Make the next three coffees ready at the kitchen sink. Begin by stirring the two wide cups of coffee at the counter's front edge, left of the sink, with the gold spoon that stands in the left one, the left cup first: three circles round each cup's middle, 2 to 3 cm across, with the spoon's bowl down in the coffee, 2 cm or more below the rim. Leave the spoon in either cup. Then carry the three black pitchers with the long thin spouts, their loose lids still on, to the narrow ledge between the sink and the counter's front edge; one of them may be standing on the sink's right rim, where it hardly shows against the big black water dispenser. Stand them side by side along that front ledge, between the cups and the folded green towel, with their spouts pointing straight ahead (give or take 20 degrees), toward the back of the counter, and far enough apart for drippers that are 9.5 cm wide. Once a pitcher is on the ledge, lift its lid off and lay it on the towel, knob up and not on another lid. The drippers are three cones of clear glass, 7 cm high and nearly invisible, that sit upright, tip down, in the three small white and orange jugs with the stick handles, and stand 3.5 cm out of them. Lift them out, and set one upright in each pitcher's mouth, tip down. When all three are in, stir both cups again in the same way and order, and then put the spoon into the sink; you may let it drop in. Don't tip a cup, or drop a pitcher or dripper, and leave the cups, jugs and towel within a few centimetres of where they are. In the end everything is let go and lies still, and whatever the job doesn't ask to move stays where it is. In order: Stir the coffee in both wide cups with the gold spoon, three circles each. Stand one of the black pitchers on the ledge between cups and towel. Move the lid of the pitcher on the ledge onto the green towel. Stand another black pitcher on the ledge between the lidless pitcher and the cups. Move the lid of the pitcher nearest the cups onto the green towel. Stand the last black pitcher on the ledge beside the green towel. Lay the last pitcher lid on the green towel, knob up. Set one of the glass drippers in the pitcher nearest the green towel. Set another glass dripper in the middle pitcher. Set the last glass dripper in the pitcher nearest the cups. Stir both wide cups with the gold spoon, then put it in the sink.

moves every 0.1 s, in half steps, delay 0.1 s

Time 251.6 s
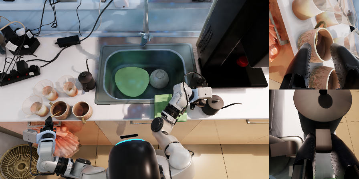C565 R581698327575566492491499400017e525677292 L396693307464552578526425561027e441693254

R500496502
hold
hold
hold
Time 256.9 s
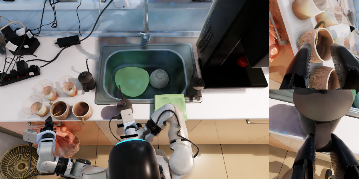C565 R487704314482566573597499525017e531658301 L396693307464552578526425561027e441693254

R496496502
R498496502
R498496502
hold
R500498500500500500518
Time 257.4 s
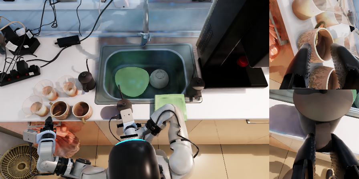C565 R486704314481566573597500525017e531659301 L396693307464552578526425561027e441693254

R500498500500500500518
R500498500500500500514
hold
hold
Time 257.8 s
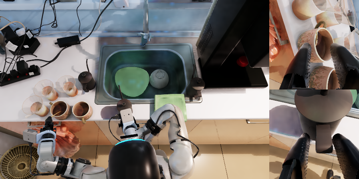C565 R486704314481565573597500525034e531658301 L396693307464552578526425561027e441693254

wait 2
R504484498506494500500
R504466496510490503500
R504452500512484505500
R506452500510482503500
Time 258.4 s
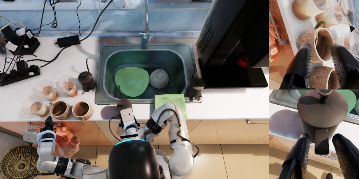C565 R486699314477562575596500529034e532655302 L396693307464552578526425561027e441693254

R506460506504480502500
R499466508500478500500
R499476508494484498500
R498482504494486498500
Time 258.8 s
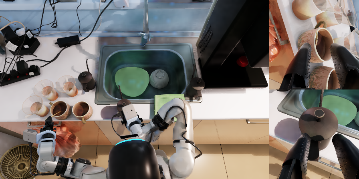C565 R487692316469559575592500538034e538648302 L396693307464552578526425561027e441693254

R496486506494488498500
R491480507498486500500
R493478511500490500500
R497474516504494500500
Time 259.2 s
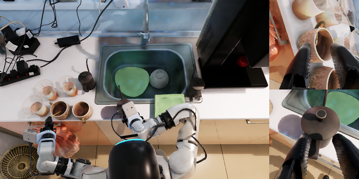C565 R487690316464563569589501545034e546656300 L396693307464552578526425561027e441693254

R497478514504496500500
R499482512502496500500
R499488508
R501488510500496500500
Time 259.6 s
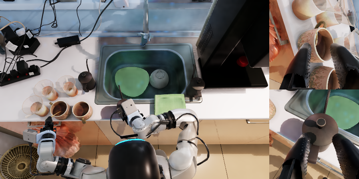C565 R487688318462562568588501548034e548665297 L396693307464552578526425561027e441693254

R501488510
R504494506e493524489
R502498502
hold
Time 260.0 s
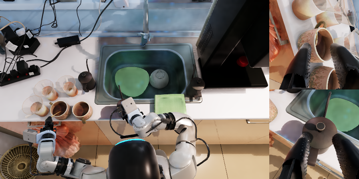C565 R486686319460561568587501550034e546672295 L396693307464552578526425561027e441693254

hold
R502504500
Re504494502
Re504492504
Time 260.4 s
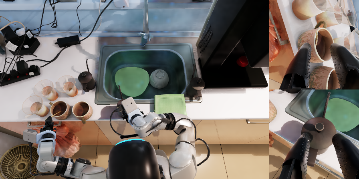C565 R487686319461561568587500550034e546673294 L396693307464552578526425561027e441693254

Re504490504
Re504490504
R491520515
R481538533
R479542542
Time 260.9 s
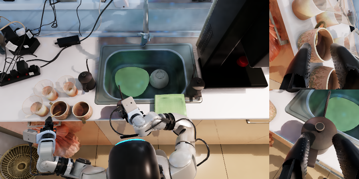C565 R486688320460562568587501550034e545674294 L396693307464552578526425561027e441693254

R481540541
R488524525500500498466
R495512512500500498466
R498502502502498498481
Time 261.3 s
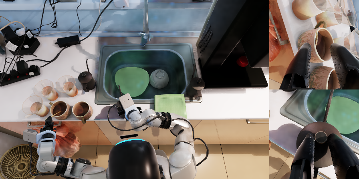C565 R483694326461563568587501549018e544675294 L396693307464552578526425561027e441693254

R498500500502498498485
R498500500502498498485
R498500500502498500486
R500474500
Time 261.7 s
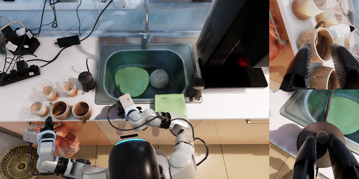C565 R483694326461562568587501549016e544675294 L396693307464552578526425561027e441693254

R500448500
R500452500
R500474498
R502492500e494504498
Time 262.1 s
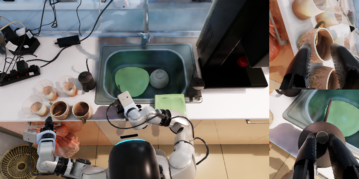C565 R483688326461562568587500550016e543672296 L396693307464552578526425561027e441693254

R500492502
R500494502
R502494502
R502496502
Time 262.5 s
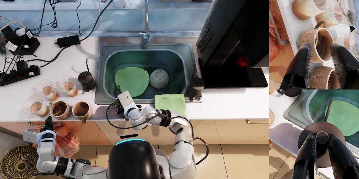C565 R483688326460562567586500550016e542673295 L396693307464552578526425561027e441693254

hold
hold
hold
hold
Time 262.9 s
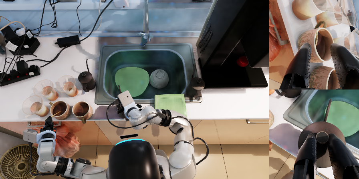C565 R483687326460562568587501550016e543673295 L396693307464552578526425561027e441693254

hold
R538500507500512500490
R577500516500526500490
R618498525500538500490
R636496529500544502490
R647502518500548502490
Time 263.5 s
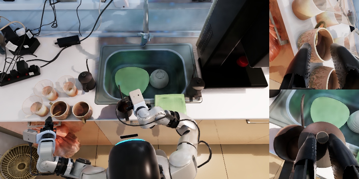C565 R499688330474563573594499534016e552674291 L396693307464552578526425561027e441693254

R648506506502548504490
R644518485504546504490
R639524473506546504490e580482404
R629526464508544503490e568478395
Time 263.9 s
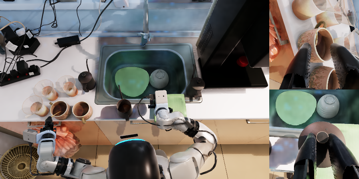C565 R527694329498565576600499503016e568673278 L396693307464552578526425561027e441693254

R624526460508542503490
R601528466510534505490
R586522475510528501490
R551522492510516501490
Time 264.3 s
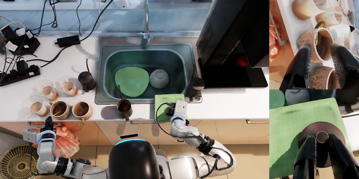C565 R549702320517566574598500478016e577670260 L396693307464552578526425561027e441693254

R526530500508506499490
R510522505
R506516498
R504508496
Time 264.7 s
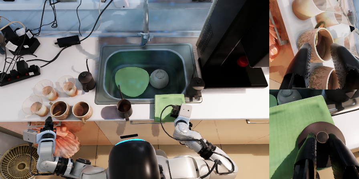C565 R553705320520562576596502473016e577671255 L396693307464552578526425561027e441693254

R502508496
R502508496
R502508496
R502504496
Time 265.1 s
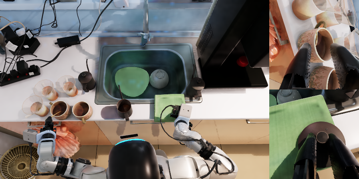C565 R553705320520562576596501474016e577671254 L396693307464552578526425561027e441693254

R502502498
hold
hold
hold
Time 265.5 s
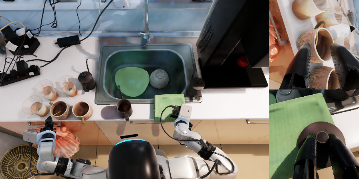C565 R553706320520562576596501473016e577671254 L396693307464552578526425561027e441693254

R500500500500500500518 L521500508499510512500
R500500500500500500518 L545498516498522524500
R499476490500500500513 L562498533493534540505
R496452480 L570498548492542550505
R490440475 L569502562490544553500
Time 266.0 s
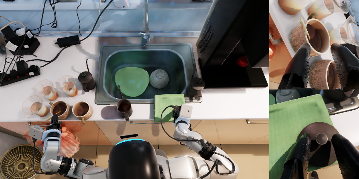C565 R554704319521562575596500473032e578670254 L404693311468547582545431557030e443694254

R488442479 L567502567490544553500e489496487
R491466485 L560504575488544553500e475488486
R494484494 L562502581490546553500
R498496498 L561502585492546552500
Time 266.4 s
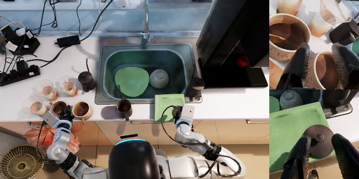C565 R552695316520562576596501474032e580664254 L417692325480543588582457539031e441693254

L558506583492544552500
L554508578492542550506
L550508576492540550506
L537506559493530540500
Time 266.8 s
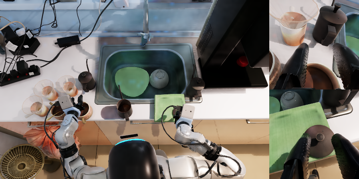C565 R552695316520562576596501474032e580664254 L427692338492543590597482517035e436688258

L524506546495522532500
L510504525499512518500
L497498512501504508500
L492492503
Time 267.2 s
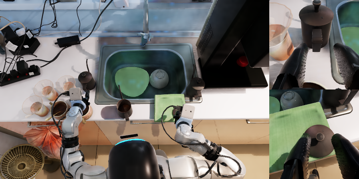C565 R552695316520562576596501473032e580664254 L433695345498546589600499502037e434684263

L488488503
L488488503
L488488503504496502500
L490488503
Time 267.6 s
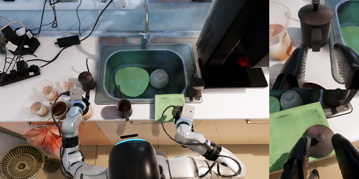C565 R552695316520562576596501473032e580664254 L433695345498545589600499502037e434684263

L492490503
L496494502
hold
hold
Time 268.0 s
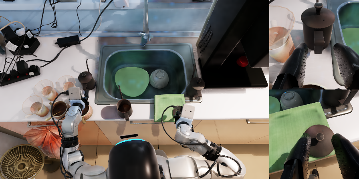C565 R552695316520562576596501473032e580664254 L432693346497544590600500504037e434683263

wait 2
L501514516
L499528534
L498540546
L498546548
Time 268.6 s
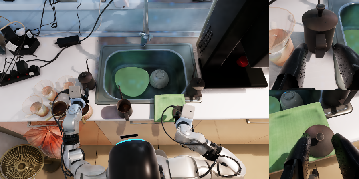C565 R552695316520562576596501473032e580664254 L431695349496543590600500504037e435683265

L499538540
L499528532
L501518516498500500463
L504510506498500500463
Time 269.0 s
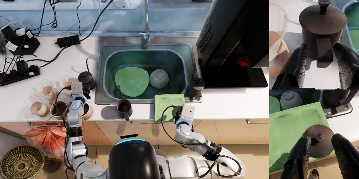C565 R552695316520562576596501473032e580664254 L430701356496544590600499505023e438682270

L506504500500502500477
L506504500500502500482
L506504500500502500482
L506504500500502500482
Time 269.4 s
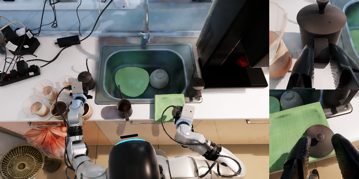C565 R552695316520562576596501473032e580664254 L430701356496544590600499505018e438682271

L506486496
L505468490
L505458488
L503450492
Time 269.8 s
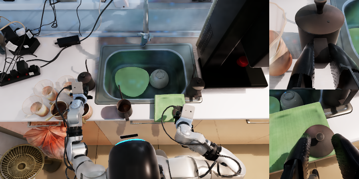C565 R552695316520562576596501473032e580664254 L431700355496547588600500504017e437681270

L502458498
L502470502
L502474506506500498490
L500476506506500500490
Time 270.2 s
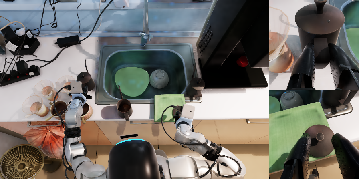C565 R552695316520562576596501473032e580664254 L431697354496547588600500504017e436681270

L500476506506500500490
L499476508508500501490
L500480506508500499490
L500488504
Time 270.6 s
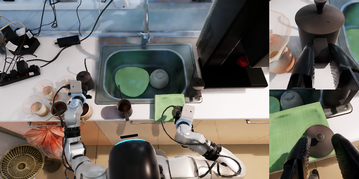C565 R552695316520562576596501473032e580664254 L431696354496546589600500504017e436680270

L502492502
hold
hold
hold
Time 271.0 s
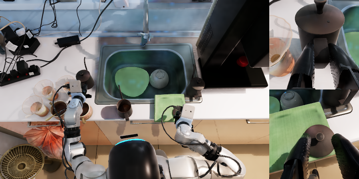C565 R552695316520562576596501473032e580664254 L431694354496544590600500504017e436681270

hold
L513490483498502500490
L527476464498506500490
L553476436498510500490
L569482417500512500490
L582498398500514500490
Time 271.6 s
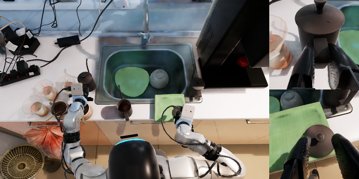C565 R552695316520562576596501473032e580664254 L436691347499545589600500502017e436683266

L589506391500516500490
L576516378502514502490
L562522371502512502490
L537528393502508502490
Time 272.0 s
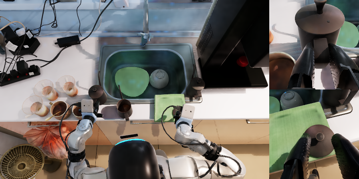C565 R552695316520562576596501473032e580664254 L450693327506545589600499493017e439691252

L524528422502506500490
L511530461
L505534484e496486450
L506526498e494490475
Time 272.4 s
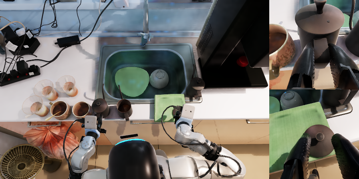C565 R552695316520562576596501473032e580664254 L454698314509544590600500491017e441693236

L502522498
L502516496
L500514494
L501516492
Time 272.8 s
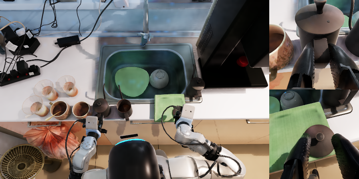C565 R552695316520562576596501473032e580664254 L454699315509542590599500490017e440692233

L501516492
L500514494
L500508498
L500504498
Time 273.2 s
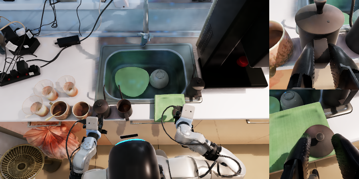C565 R552695316520562576596501473032e580664254 L454701314509544589600500490017e440692233

hold
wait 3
R466500503502486500500 L500500500500500500517
R431498505502472500500 L500500500500500500517
R389498505504454500500 L500484498500500500513
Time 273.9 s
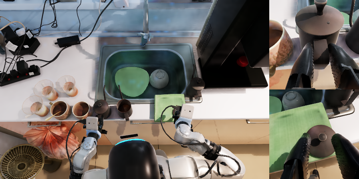C565 R549695317517561577597502478032e579665256 L454700314509543590600500490025e440692233

R367504502502446500500 L498470498
R356506501502440500505 L496462498496498500500
R354508498502438498505 L490466495496496500500e480492530
R358508499502438496500 L474474494494490500500e478486518
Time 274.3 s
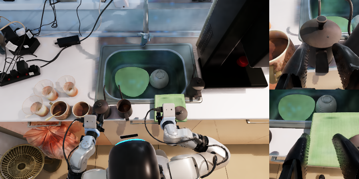C565 R525692319488557581599505511035e573673268 L453694315507541591600500492033e439692237

R358506499502438496500 L460476497496484500500
R357502501502438496500 L425466508498466498505
R357498501502440498500 L393458514500454500505
R359496501502440498500 L377454534500448500500
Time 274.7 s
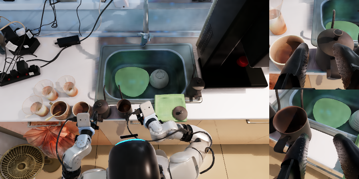C565 R499691320458554573588504547036e561677282 L444687316494540591600500506036e436690242

R359494503504440498500 L375456552498446498500
R365492505506442498500 L384462569498450498500
R371490506506444498500 L394472576496454498500e482454579
R401494506504458498500 L413486563494462500500
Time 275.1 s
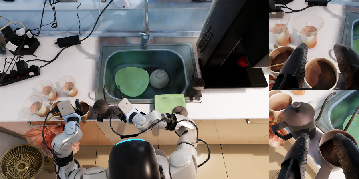C565 R474689320434551555565503576036e547674293 L424676326468537587594499535037e431684254

R425494508504470498500 L430492549494470500500
R459496505502484498500 L460502525494484500500
R480494502502492500500 L477502508496492502500
R492494499 L490502501
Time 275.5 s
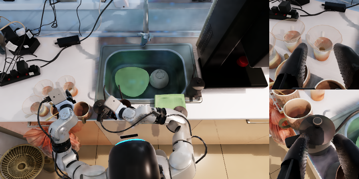C565 R463689320426552543552502586036e539670297 L415675334455539581587499549037e430679263

R492490499 L494498502
R492490499 L494498500
R494490500 L494496500
R494490500 L496496500
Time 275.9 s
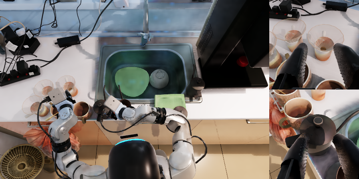C565 R462689320426552543551502586036e539670297 L414675334455539580587500549037e430679263

R496492500
R496494500
hold
hold
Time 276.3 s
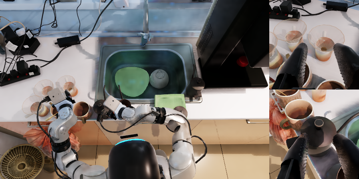C565 R462688320425551543550501586036e538670297 L414674334454539580587500549037e430678263

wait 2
R479512512
R458526523
R451534530
R461536531
R480524523502502498464
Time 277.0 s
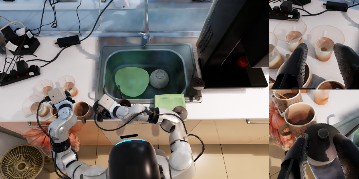C565 R455691323425551542550502587036e533670297 L414674334454539580587500549037e430678263

R495512512502502498464
R502504504502500498478
R500502500502500498486
R500502500502500498486
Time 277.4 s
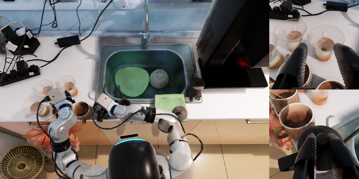C565 R453693325425551543550502586015e530670297 L414674334454539580587500549037e430678263

R502502500502500498486
R502476500
R500450500
R500456498
R500476496
R502494498
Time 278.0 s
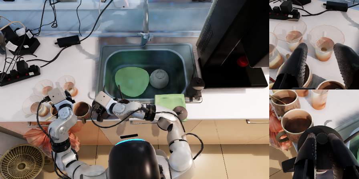C565 R453687325426551543550500586015e530667299 L414674334454539580587500549037e430678263

R500494500
R500496500
R500496500
hold
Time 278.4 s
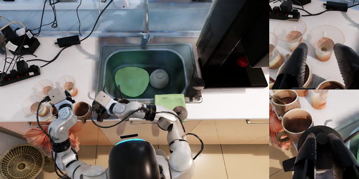C565 R453687325426551543550500586015e530667299 L414674334454539580587500549037e430678263

hold
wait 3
R533496509500514500490
R567490515500526500490
R607484520498540502490
